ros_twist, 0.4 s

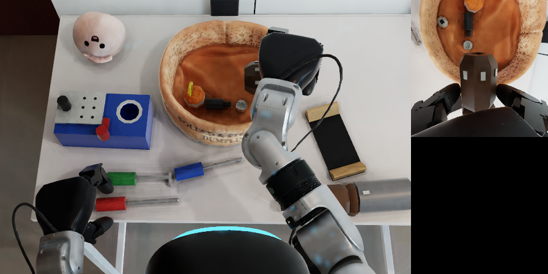R 429 -74 115, 24 0 -97, 97 2 24, 49, tips -17 55 129, -18 113 126, -50 44 58. L 245 193 20, 23 -37 -90, 97 1 24, 35, tips 10 62 124, 12 105 131, 46 41 54. Camera 1 3 849, 40 4 -92, 3 -100 -3

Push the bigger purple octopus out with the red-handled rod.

right_twist: {linear: {x: 0.000, y: 0.000, z: 0.000}, angular: {x: 0.00, y: 0.00, z: 0.00}}
right_gripper: {position: 0.002}
right_thumb: {thumb_x: 0.000, thumb_y: 0.000, thumb_z: 0.000}
right_index: {index_x: 0.000, index_y: 0.000, index_z: 0.000}
right_middle: {middle_x: 0.000, middle_y: 0.000, middle_z: 0.000}
left_twist: {linear: {x: -0.001, y: -0.001, z: -0.003}, angular: {x: -0.01, y: -0.01, z: 0.00}}
left_gripper: {position: 0.008}
left_thumb: {thumb_x: -0.005, thumb_y: 0.018, thumb_z: -0.004}
left_index: {index_x: -0.004, index_y: -0.015, index_z: -0.004}
left_middle: {middle_x: 0.000, middle_y: 0.000, middle_z: 0.000}
